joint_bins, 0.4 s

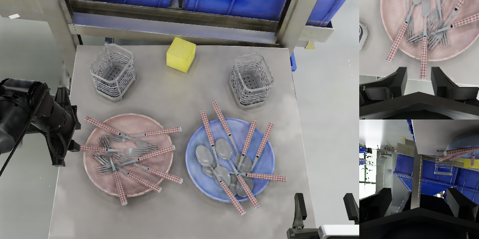R joints 1 2 3 -12 12 9, 186 -304 125, 98 -2 -21, 1 100 -8, 84. L joints -11 93 -74 -5 67 -102, 326 215 100, 12 -14 -98, -99 -5 -11, 37. Camera -2 8 860, 44 -3 -90, 1 -100 3

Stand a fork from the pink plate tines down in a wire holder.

128 128 128 128 128 128 255 128 133 128 128 128 128 109
